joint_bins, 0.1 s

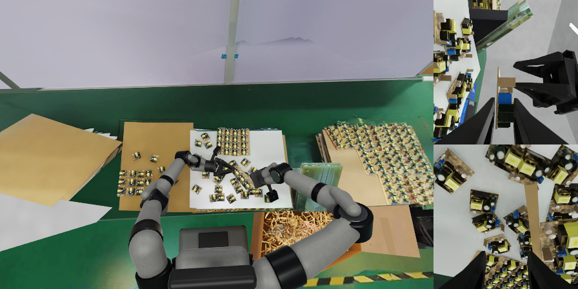R joints -82 61 -102 -106 -83 -34 -15, 349 -218 116, 24 9 -97, -39 92 -1, 34. L joints -32 7 -43 -49 66 63 -62, 402 -108 87, -19 -98 1, 2 1 100, 16. Camera 63 -5 1163, 40 -3 -91, -4 -100 1

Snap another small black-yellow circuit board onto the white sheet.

127 126 128 126 125 126 131 101 128 128 128 128 128 128 128 0
